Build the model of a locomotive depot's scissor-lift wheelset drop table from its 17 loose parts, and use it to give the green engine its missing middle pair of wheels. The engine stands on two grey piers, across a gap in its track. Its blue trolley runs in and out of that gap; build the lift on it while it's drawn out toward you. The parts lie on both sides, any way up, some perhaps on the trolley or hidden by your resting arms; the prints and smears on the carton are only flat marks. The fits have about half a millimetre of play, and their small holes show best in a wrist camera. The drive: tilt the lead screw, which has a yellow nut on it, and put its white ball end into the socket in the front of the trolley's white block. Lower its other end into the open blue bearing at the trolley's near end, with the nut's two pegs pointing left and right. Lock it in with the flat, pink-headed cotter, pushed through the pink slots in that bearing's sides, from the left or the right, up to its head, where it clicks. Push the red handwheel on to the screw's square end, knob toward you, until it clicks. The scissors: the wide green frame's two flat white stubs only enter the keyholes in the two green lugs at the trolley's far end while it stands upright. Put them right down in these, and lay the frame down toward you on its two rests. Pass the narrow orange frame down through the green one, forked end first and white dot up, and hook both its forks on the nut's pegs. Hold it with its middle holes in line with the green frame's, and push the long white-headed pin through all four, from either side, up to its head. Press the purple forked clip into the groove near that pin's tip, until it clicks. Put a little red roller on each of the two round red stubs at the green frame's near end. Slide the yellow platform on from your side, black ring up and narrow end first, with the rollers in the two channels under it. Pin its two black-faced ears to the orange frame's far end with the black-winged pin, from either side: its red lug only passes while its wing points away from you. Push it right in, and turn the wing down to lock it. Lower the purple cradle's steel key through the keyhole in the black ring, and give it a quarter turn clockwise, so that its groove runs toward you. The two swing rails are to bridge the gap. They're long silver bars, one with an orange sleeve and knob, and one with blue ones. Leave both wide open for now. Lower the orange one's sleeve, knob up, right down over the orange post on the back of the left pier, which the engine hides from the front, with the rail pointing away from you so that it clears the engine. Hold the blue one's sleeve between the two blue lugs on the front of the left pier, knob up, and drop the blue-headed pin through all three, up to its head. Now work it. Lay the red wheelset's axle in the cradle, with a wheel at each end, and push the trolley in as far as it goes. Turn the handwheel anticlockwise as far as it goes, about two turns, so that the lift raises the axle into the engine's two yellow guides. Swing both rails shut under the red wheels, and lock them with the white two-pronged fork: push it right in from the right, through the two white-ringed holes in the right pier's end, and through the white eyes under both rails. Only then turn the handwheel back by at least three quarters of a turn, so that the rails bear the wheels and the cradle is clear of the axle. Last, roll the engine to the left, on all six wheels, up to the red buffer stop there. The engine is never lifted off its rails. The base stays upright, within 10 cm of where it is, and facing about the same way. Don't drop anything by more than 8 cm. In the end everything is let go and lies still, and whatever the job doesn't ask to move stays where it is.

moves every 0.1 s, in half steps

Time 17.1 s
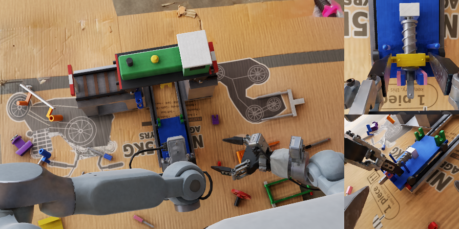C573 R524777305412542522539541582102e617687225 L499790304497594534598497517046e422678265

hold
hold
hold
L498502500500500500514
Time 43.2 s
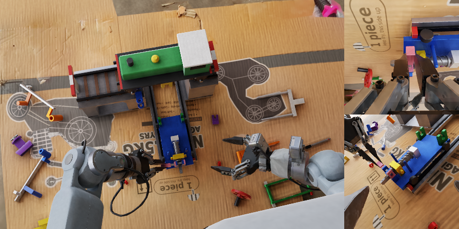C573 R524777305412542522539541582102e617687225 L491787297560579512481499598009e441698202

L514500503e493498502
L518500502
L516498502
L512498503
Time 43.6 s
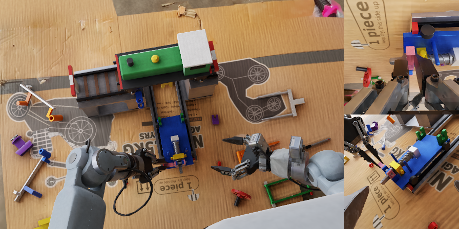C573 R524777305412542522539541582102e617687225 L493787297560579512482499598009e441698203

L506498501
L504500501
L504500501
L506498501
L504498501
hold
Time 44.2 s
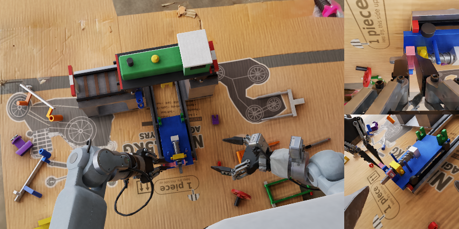C573 R524777305412542522539541582102e617687225 L494787297560579512482499598010e441698203

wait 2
L506500501
L506500501
L510498502
L514498501
L518498502
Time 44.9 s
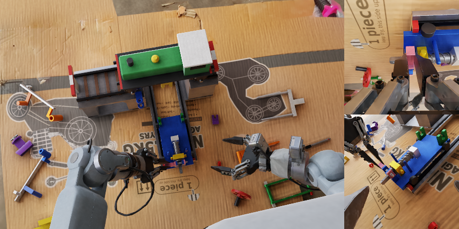C573 R524777305412542522539541582102e617687225 L494787298559580512481499598009e441698203

L500500500
L500500500500500500492
L500498500
hold
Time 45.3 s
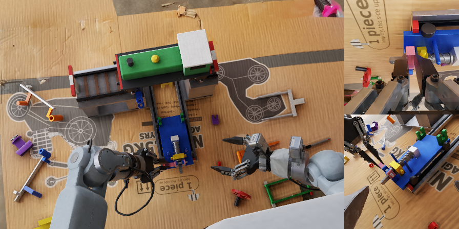C573 R524777305412542522539541582102e617687225 L494787298559580512481499598009e441698203

hold
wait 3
L500500500500500500514
L500500500500500500510
L500500500500500500507
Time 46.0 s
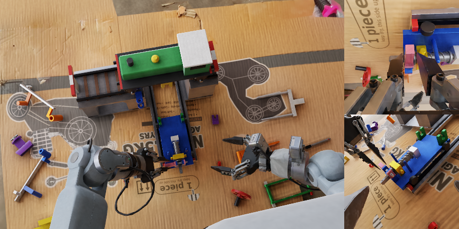C573 R524777305412542522539541582102e617687225 L494786298559580512481499598018e441698203

hold
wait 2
L492492498
L484480496
L468462494
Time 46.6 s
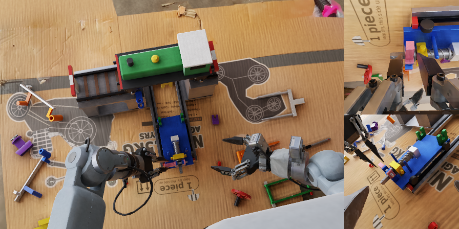C573 R524777305412542522539541582102e617687225 L493783297560579512482499598018e440698202

L458452494
L471470499
L489490501
hold
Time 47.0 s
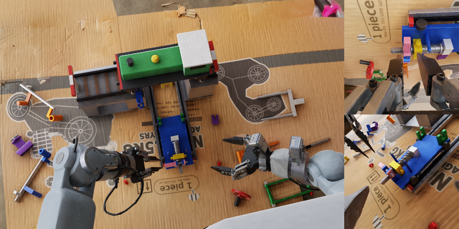C573 R524777305412542522539541582102e618686225 L488779297559580512482499598018e437696200

hold
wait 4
R509500488491512496480 L493484496506504501540
R520502478480522489480 L487468495512508503540
R521498466477526486486 L485474492521512507540
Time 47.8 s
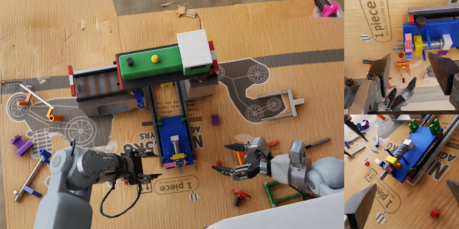C573 R527779302417549526550546573084e619684219 L487775296558580515485493599053e435695197

R521494472477526486500 L492484492529516509540
R522492470476526490500 L498494483531520510540
R521492472478526490500 L502498482531520510530
R522496468476526490500 L505500481529520509515
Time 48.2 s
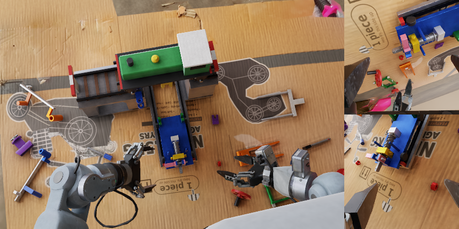C573 R533779296428562531567552553083e619678207 L485774294555580526499470595099e431690189

R522494468475528492500 L505500481529520509505
R524494469476528496500 L502500484529520509500
R527496468476528496500 L505500481529520509500
R531498469474528496500 L502500482529520509500
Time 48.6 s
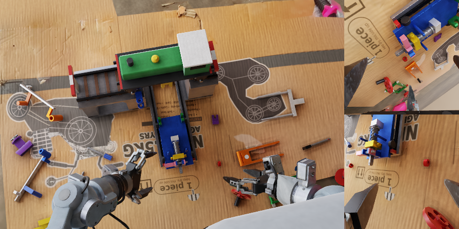C573 R538779289437571533578556527083e615674197 L485773293553577536515450585101e428685182

R526496469474528498500 L505500481529520509500
R528498470474528498500e497476470 L502502482529520509500
R529498468474528498500e507474479 L505502479527520509500e462466486
R529498466474524496500 L503502480527518509500e456466493
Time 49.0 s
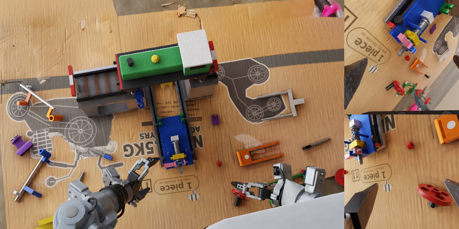C573 R544780283445578530582557499083e613670190 L485773291553572545530434569101e423679178

R527498468474524496500 L501504478528520511500
R526496471473526493500e487488478 L504506476528520511500
R528498472473524491500e495490486 L503506478527520509500
R523496473475520492500 L501506480525518508500
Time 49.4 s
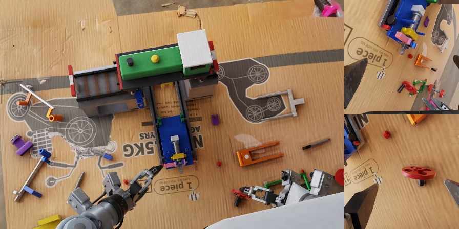C573 R550780276455586522582550473083e609668186 L485772288555565553544424548101e418675176

R518496478477518494500 L498506483523516508500e476482504
R513496489484514496500e507498504 L502506484515512506500e480486505
R509496498495506497500 L500506484519514507500
L500500490527518509500
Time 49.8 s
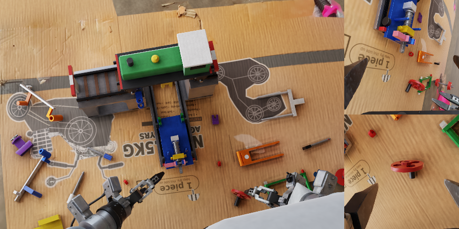C573 R552780273459589518581545462083e609668185 L485772286558559557552420530101e414672177

Re544488523 L498506483526518511500
Re558486531 L498506483528518511500
L498506483529518509500
R496500499 L498506483529518509500
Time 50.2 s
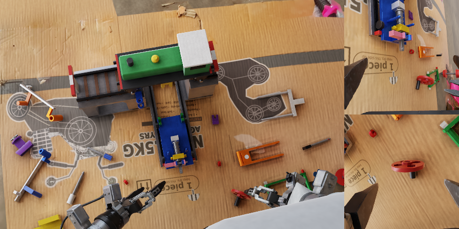C573 R552780273459589517581545462083e615666188 L485772283561550561560420505101e412671178

Re551486534 L498506485528520511500
Re567482546 L498506485526520511500
R503502497 L496506493515510506500
L495508495
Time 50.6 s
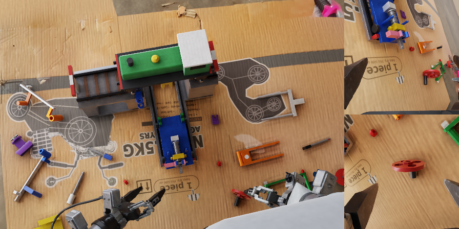C573 R552780273459589518581545462083e620665192 L484772281565544562564424487101e412671179

L500502498
hold
hold
hold
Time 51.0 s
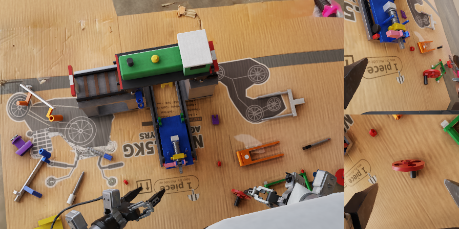C573 R552780273459589518581545462083e621665193 L484772281565544562564424487101e412671179

hold
hold
hold
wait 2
Re524492520
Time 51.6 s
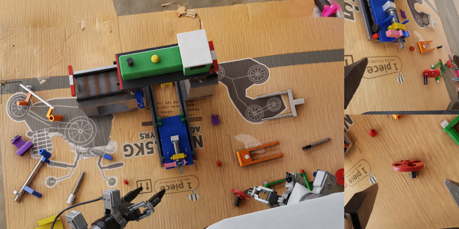C573 R552780273459589518581545462083e623664194 L484772281565544562564424487101e412671179

Re546486538
Re552484548
Re550482554
Re555480561
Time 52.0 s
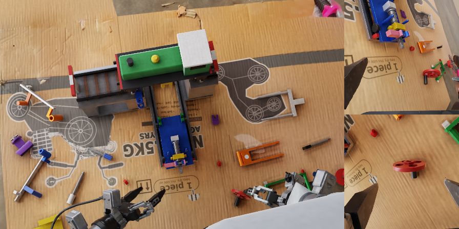C573 R552780274459589518581545462083e631662202 L484772281565544562564424487101e412671179

Re557478570
R503500497e557476576
R505500497e554474582
R507502498e551474585
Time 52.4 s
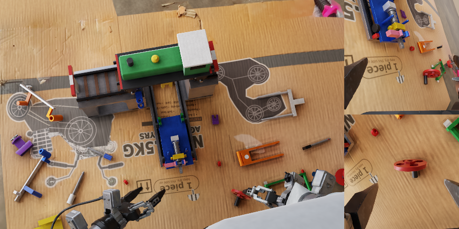C573 R551780274458589518581545462083e639659213 L484772281565544562564424487101e412671179

R507502498e546474588
R509502496e543474591
R511502497e539474592
R513502499e534474593
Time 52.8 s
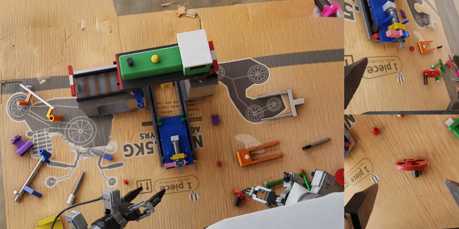C573 R551780274458589518581546463083e644656226 L484772281565544562564424487101e412671179

R513502499e529474596
R515502498e525474597
R515502498e519474598
R516502500e514474598
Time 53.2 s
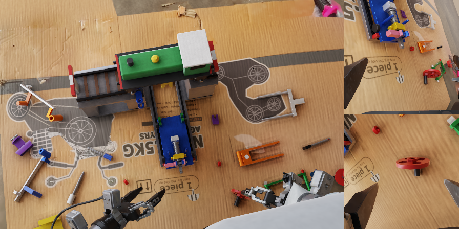C573 R550779273457589517581546463083e648653240 L484772281565544562564424487101e412671179

R518502501e510474599
R520504501e504474598
R520504501e499474601
R522504501
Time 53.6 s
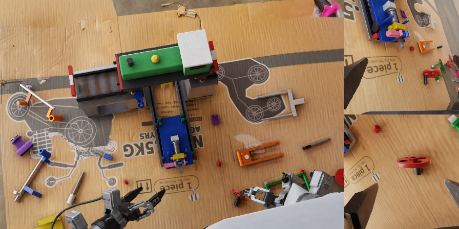C573 R549779273457589517581546463083e648651251 L484772281565544562564424487101e412671179

R522504503
R522504501e499482553
R522504503e499482551
R524504504
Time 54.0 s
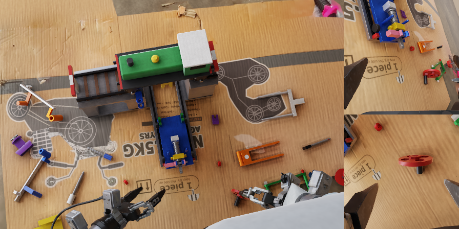C573 R549779273457589517581546463083e648651255 L484772281565544562564424487101e412671179

R528504505
R518502501
R512502501
R506502500
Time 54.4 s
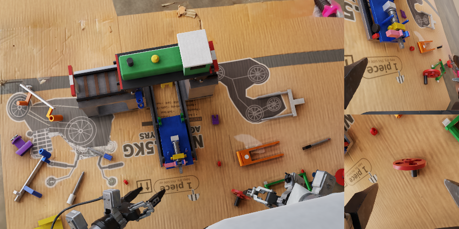C573 R551780273458589517581545462083e648649258 L484772281565544562564424487101e412671179

R504500501
R504500501
hold
hold
